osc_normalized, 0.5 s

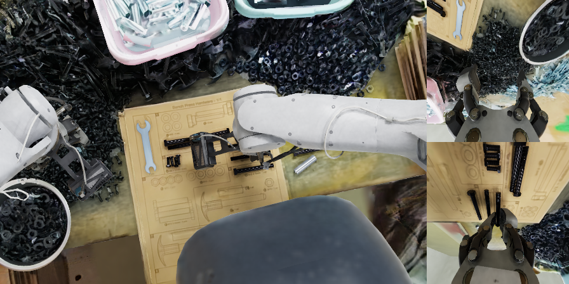R 356 -82 35, 0 0 -100, 100 -4 0, 8. L 396 275 166, 0 0 -100, -50 86 0, 79. Camera 179 34 1242, 16 -3 -99, -21 -98 0

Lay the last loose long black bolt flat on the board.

[0.002, -0.004, -0.084, 0.000, 0.000, 0.000, 1.00, 0.000, 0.000, 0.000, 0.000, 0.000, 0.000, -0.32]
